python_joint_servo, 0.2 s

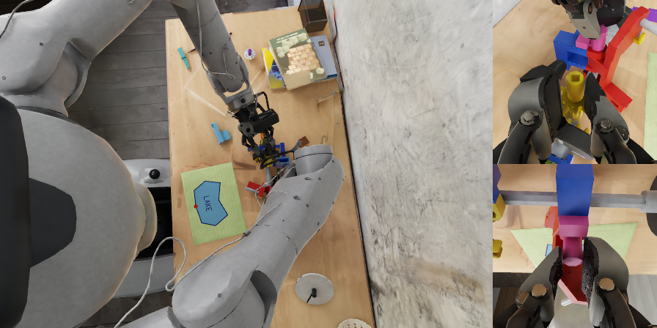R joints 16 -110 -59 -48 83 37 60, 399 52 122, -24 0 -97, 2 -100 0, 16. L joints -7 -47 66 -90 21 -7 56, 386 144 136, 36 -90 -26, -93 -37 1, 13. Camera 310 -26 949, 2 19 -98, 99 -10 0
right.servo_j([0.288, -1.919, -1.025, -0.841, 1.451, 0.654, 1.047])
right.gripper.move(0.016)
left.servo_j([-0.116, -0.827, 1.156, -1.563, 0.359, -0.123, 0.969])
left.gripper.move(0.013)

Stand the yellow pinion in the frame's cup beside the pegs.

right.servo_j([0.285, -1.920, -1.028, -0.843, 1.448, 0.652, 1.044])
right.gripper.move(0.000)
left.servo_j([-0.067, -0.825, 1.131, -1.563, 0.315, -0.081, 0.983])
left.gripper.move(0.000)
